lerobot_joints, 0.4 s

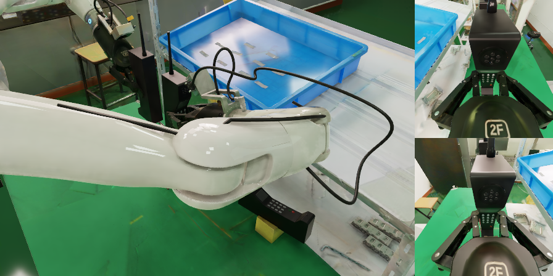R joints 112 -44 -95 40 -18 -90 -14, 408 -62 296, 1 92 -40, 100 -2 0, 37. L joints -121 43 103 -39 19 92 12, 408 74 299, 1 -89 -46, -100 -1 0, 37. Camera 2 -675 817, 49 59 -64, 77 -64 -1
{"right_j1.pos": 112.5, "right_j2.pos": -44.4, "right_j3.pos": -95.2, "right_j4.pos": 40.1, "right_j5.pos": -18.2, "right_j6.pos": -89.5, "right_j7.pos": -13.8, "right_grip.pos": 39, "left_j1.pos": -120.6, "left_j2.pos": 42.8, "left_j3.pos": 102.8, "left_j4.pos": -38.8, "left_j5.pos": 19.1, "left_j6.pos": 91.9, "left_j7.pos": 12.3, "left_grip.pos": 39}

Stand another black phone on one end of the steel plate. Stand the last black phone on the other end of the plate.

{"right_j1.pos": 109.9, "right_j2.pos": -44.2, "right_j3.pos": -95.1, "right_j4.pos": 40.6, "right_j5.pos": -18.0, "right_j6.pos": -88.3, "right_j7.pos": -15.8, "right_grip.pos": 25, "left_j1.pos": -117.8, "left_j2.pos": 43.6, "left_j3.pos": 102.6, "left_j4.pos": -37.8, "left_j5.pos": 18.8, "left_j6.pos": 90.9, "left_j7.pos": 14.6, "left_grip.pos": 25}
